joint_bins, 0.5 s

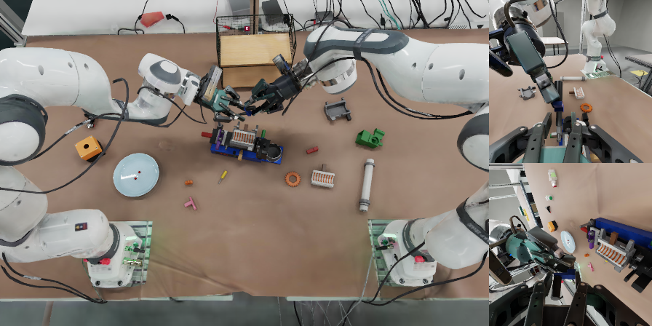R joints 25 20 13 -113 75 125 -13, 415 22 264, -28 83 -49, -18 -54 -82, 39. L joints 10 20 -44 -123 -72 129 130, 410 52 237, -26 -86 -44, -96 28 2, 33. Camera -57 34 1055, 33 2 -94, -1 -100 -2

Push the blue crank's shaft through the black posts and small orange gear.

128 128 128 128 128 128 129 0 126 130 129 130 129 129 127 100
